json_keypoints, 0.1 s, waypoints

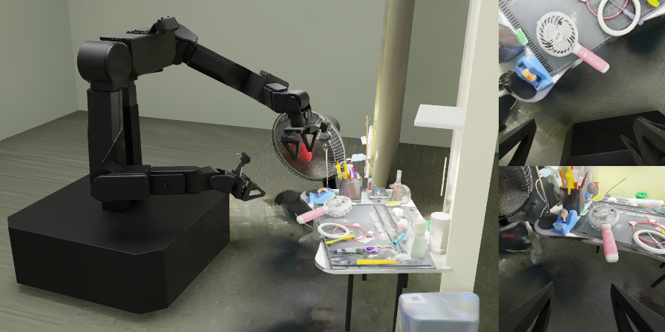R 499 34 100, 67 64 -39, 69 -72 0, 57. L 615 128 215, 14 -3 -99, -18 -98 0, 99. Base. Camera 1114 -1556 806, -35 87 -34, 93 38 0
{"right": {"points": [418.8, -42.1, 146.8, 472.2, 62.2, 100.4, 525.7, 6.2, 100.5]}, "left": {"points": [598.4, 131.1, 333.5, 604.0, 69.4, 214.7, 625.8, 186.5, 214.6]}, "base": [0.0, 0.0, 0.000]}

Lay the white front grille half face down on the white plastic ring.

{"right": {"points": [418.8, -42.1, 147.7, 471.2, 62.3, 99.9, 525.3, 5.7, 99.8]}, "left": {"points": [599.1, 131.5, 333.9, 604.8, 69.7, 215.2, 626.6, 186.8, 215.0]}, "base": [4.8, -0.7, 0.000]}
